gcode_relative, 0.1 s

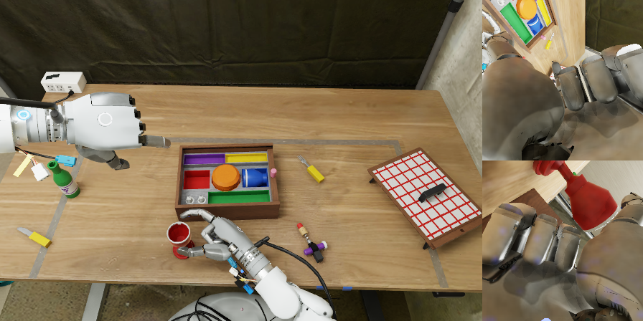R 392 123 85, -2 96 -26, -100 -2 2, 76, tips -74 -121 228, -72 -212 229, -31 -147 129, -10 -149 125, 9 -156 118. L 428 167 379, 51 -7 -86, 35 -89 28, 68, tips -59 126 220, -59 207 221, -20 149 122, 1 151 118, 20 157 110. Camera 26 -13 889, 59 0 -80, -1 -100 0

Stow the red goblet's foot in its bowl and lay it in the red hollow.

T1 G91 G1 X0.0 Y2.0 Z-0.8 A0.0 B0.0 C0.0 S78.7
T2 G91 G1 X0.0 Y0.0 Z0.0 A0.0 B0.0 C0.0 S71.3
